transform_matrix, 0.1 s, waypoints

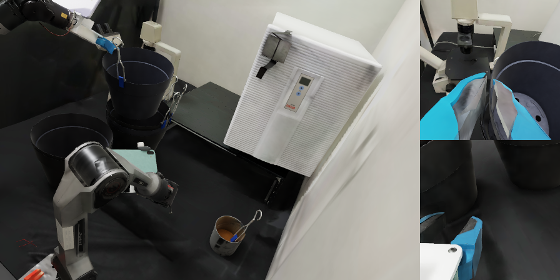R 294 -116 63, 33 77 -55, 85 -49 -18, 42. L 512 85 402, 89 -16 -42, -11 -98 14, 2. Camera -262 -538 775, 81 21 -55, 42 -86 28
right matrix: 0.412 0.851 0.325 0.294 0.412 -0.492 0.767 -0.116 0.813 -0.182 -0.553 0.063; gripper: 0.042
left matrix: 0.432 -0.113 0.895 0.512 0.080 -0.983 -0.163 0.085 0.898 0.142 -0.416 0.402; gripper: 0.002

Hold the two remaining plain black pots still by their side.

right matrix: 0.402 0.856 0.324 0.293 0.412 -0.485 0.771 -0.115 0.818 -0.177 -0.548 0.064
left matrix: 0.348 -0.126 0.929 0.515 0.118 -0.977 -0.177 0.082 0.930 0.171 -0.325 0.434; gripper: 0.000
